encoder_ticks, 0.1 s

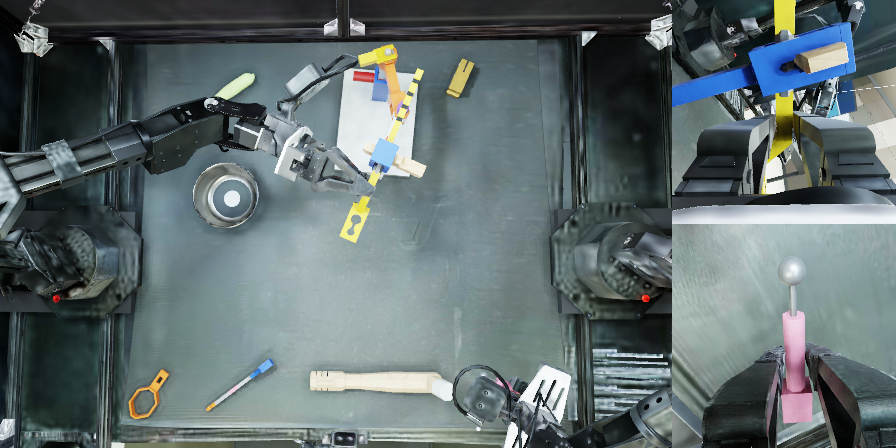R joints 52 0 35 -7 61 80, -211 -279 65, 15 3 -99, 91 -40 13, 11. L joints 32 9 24 -111 60 59, 96 -32 261, -40 -92 -1, -32 12 94, 11. Camera 1 -7 855, 8 2 -100, 0 -100 -2
2643,2044,2446,1964,2739,2959,11,2412,2153,2324,781,2734,2721,11

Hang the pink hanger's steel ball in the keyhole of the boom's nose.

2613,2047,2418,1893,2793,3013,0,2412,2153,2324,781,2734,2721,0
